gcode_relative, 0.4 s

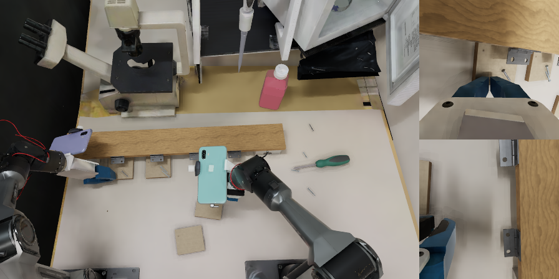R 257 -119 35, 16 17 -97, 99 -7 15, 10. L 309 249 24, 14 -53 -84, 13 -83 54, 2. Camera 31 -43 973, 38 -2 -92, -4 -100 1

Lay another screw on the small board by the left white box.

T1 G91 G1 X-10.4 Y-55.5 Z-0.3 A-3.1 B1.1 C6.3 S10.0
T2 G91 G1 X-0.4 Y0.4 Z0.0 A0.0 B0.0 C0.0 S2.9
